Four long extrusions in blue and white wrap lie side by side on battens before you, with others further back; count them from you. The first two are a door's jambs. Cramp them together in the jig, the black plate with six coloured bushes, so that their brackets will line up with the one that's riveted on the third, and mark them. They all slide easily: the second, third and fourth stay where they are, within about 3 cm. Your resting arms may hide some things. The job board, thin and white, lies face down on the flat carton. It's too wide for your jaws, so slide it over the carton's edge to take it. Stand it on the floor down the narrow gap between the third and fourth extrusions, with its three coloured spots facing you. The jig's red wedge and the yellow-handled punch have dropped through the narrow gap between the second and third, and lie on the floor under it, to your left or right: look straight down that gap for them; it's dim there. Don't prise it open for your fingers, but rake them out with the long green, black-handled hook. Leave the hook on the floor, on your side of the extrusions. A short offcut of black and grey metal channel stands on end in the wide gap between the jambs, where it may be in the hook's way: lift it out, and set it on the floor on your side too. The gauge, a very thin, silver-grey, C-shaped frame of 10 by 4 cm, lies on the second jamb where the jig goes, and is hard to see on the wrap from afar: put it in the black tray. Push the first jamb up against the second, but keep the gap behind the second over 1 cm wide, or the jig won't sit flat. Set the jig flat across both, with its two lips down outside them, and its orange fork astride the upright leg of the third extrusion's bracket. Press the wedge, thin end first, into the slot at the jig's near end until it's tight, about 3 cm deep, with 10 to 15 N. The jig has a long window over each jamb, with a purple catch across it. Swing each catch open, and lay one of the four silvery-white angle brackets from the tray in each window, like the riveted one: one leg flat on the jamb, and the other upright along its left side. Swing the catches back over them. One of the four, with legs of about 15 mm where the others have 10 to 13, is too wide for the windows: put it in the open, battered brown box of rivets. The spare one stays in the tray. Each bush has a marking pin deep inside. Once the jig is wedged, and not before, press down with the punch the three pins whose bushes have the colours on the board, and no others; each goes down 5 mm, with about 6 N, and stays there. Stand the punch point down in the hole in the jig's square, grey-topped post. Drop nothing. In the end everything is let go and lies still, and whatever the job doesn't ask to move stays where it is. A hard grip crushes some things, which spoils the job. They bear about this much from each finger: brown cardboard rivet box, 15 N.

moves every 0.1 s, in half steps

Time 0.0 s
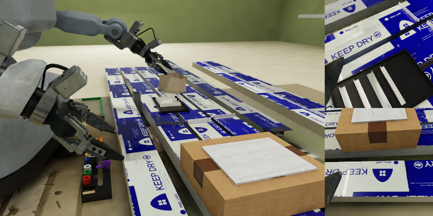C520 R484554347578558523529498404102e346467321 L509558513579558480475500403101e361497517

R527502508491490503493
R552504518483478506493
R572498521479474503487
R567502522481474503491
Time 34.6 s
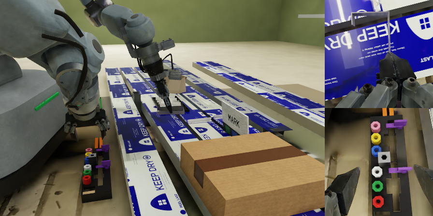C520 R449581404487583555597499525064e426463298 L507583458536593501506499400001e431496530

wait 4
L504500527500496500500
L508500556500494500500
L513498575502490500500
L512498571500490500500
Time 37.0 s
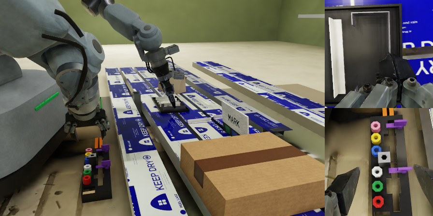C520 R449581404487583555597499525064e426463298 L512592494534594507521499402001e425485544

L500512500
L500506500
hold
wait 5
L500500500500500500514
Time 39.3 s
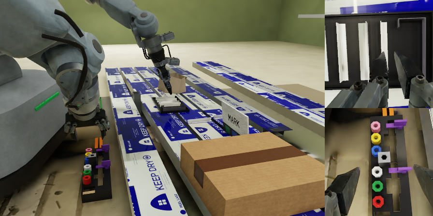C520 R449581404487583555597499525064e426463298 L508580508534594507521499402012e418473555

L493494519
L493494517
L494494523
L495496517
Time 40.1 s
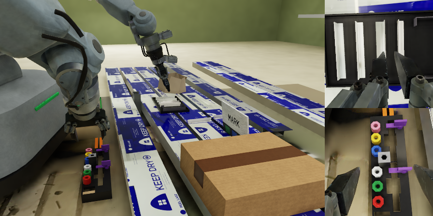C520 R449581404487583555597499525064e426463298 L506579515534594507521500402012e416467558

L499498508
L500498502e503488505
Le503488505
L502496502
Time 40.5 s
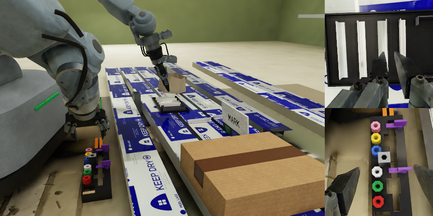C520 R449581404487583555597499525064e426463298 L506579516534594507521500402012e416467558

hold
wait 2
L498524500500498498500
L496552497
L490564497
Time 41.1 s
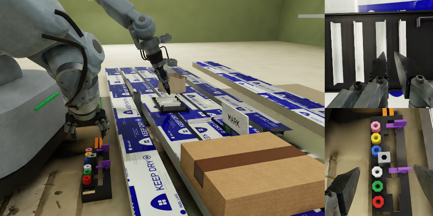C520 R449581404487583555597499525064e426463298 L506584515536593507522499402012e417469557

L498556502
L507542507
L507538507
L503520505
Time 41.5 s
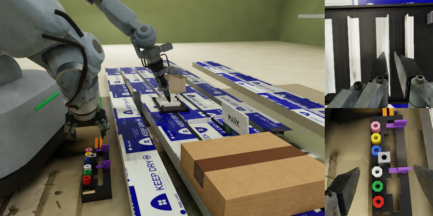C520 R449581404487583555597499525064e426463298 L507591516535593507522499402012e418473554

L502508502
L500502500500500500487
L500502500500500500487
L500502500500500500494
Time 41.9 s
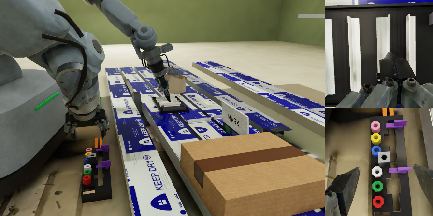C520 R449581404487583555597499525064e426463298 L507592516535593507522499402000e418473554

hold
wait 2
L498476500
L498450500
L504432499
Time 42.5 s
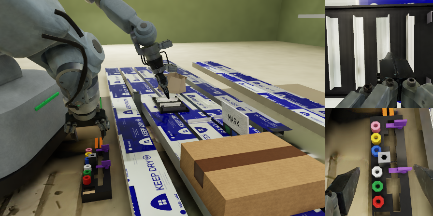C520 R449581404487583555597499525064e426463298 L506587516534594508522500403000e417471556

L509430495
L505458495
L505482497
hold
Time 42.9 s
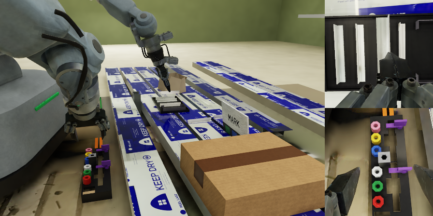C520 R449581404487583555597499525064e426463298 L507580516535593507522499402000e417468558

hold
hold
L502482527
L505466549
L510458566
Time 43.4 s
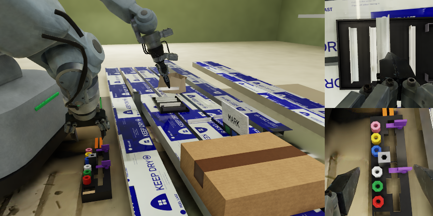C520 R449581404487583555597499525064e426463298 L507576522534594507522499402000e415463560

L511458558
L510464564500490498500
L512470569500482498500
L511480573500476500500
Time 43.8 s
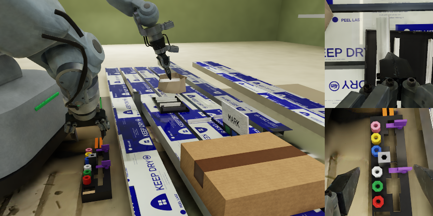C520 R449581404487583555597499525064e426463298 L508570534534594509530499405000e413456563

L511484574500470500500
L513488577502466498500
L510492578502462498500
L511496576500460500500
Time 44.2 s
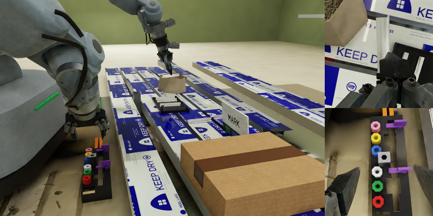C520 R449581404487583555597499525064e426463298 L510568549530594518553499415000e412455563

L511498574500460500500
L513498573500460498500
L511498574500460498500
L511498574500460500500
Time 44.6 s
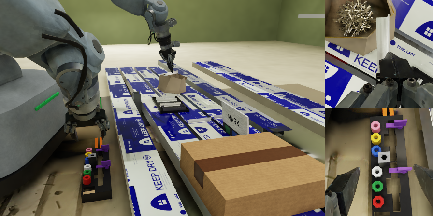C520 R449581404487583555597499525064e426463298 L511568563524594525575499433000e414457562

L511498574502460500500
L509498546500476498500
L506500539500478498500
L506500543500474500500
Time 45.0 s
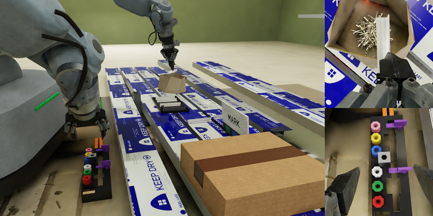C520 R449581404487583555597499525064e426463298 L512568573518594530586499449000e417460561

L507498546500474500500
L506498529500486500500
L505500523500488500500
L503500521500488500500
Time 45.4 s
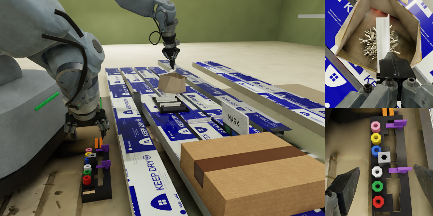C520 R449581404487583555597499525064e426463298 L513568579515594532591500458000e419462560

L505498523500488498500
L503498521500488498500
L504500515500490500500e505516493
L504500515500492500500e507516491
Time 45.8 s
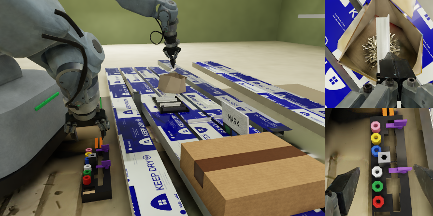C520 R449581404487583555597499525064e426463298 L514567583513593533594499466000e420464558

L502502514498492500500
L498504516500490500500
L501502508
hold
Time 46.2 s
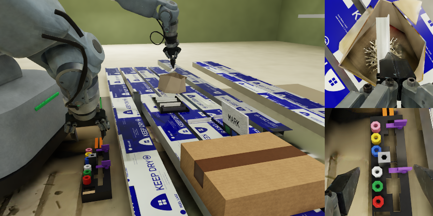C520 R449581404487583555597499525064e426463298 L514568585511593534596499471000e421465558

hold
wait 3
L499522504
L499546508500496500500
L493558505
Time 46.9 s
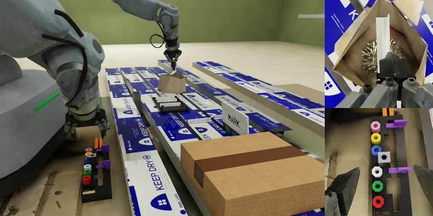C520 R449581404487583555597499525064e426463298 L515573586512593534596498472000e422468556

L493552505
L493538505
L494532501
L494528501
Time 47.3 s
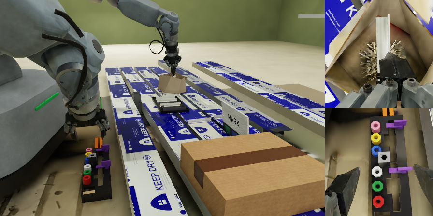C520 R449581404487583555597499525064e426463298 L514579586511593534596498473000e424471554

L494526499
L494522501
L494518499
L496516499
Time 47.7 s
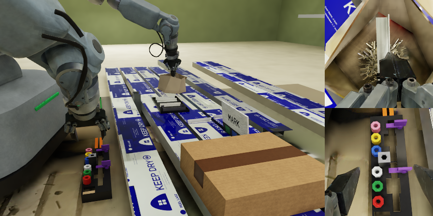C520 R449581404487583555597499525064e426463298 L514583586511593534596498473000e425473553

L496518499
L496518499
L496514499
L498508500
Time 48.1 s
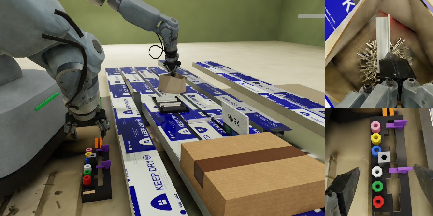C520 R449581404487583555597499525064e426463298 L514586586511593534596499473000e426474552

L498504500
hold
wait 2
L498502500500500502514
L500502500500500502512
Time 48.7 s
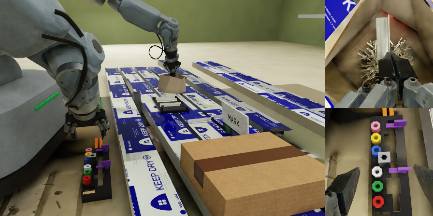C520 R449581404487583555597499525064e426463298 L514586586510594534596499473006e426474552

L500500500500498500509
hold
hold
hold
